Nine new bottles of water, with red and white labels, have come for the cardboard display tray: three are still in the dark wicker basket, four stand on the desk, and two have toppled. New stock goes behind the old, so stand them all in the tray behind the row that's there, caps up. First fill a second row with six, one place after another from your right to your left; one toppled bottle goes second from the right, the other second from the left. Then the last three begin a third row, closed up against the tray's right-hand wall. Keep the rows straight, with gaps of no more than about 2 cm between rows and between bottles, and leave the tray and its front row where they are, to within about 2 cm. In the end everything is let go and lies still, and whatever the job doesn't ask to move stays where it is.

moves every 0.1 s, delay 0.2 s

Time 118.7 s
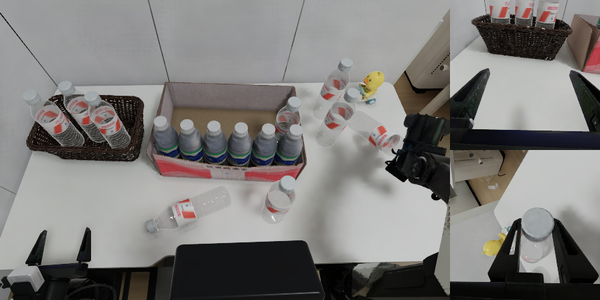C560 R624649336556567549463573442032 L415649283494502600600494506092

R501459541490472476490
R494455543492472475490
R490451543494472474490
R486447536495473473490
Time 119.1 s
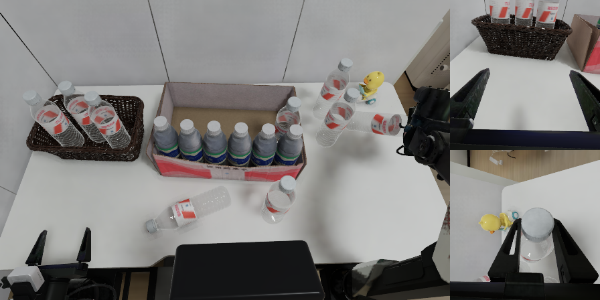C560 R624637348556559559510566425032 L415649283494502600600494506092

R485443528496475472490
R487439518495478471490
R490436511494479470490
R494433504495484474490
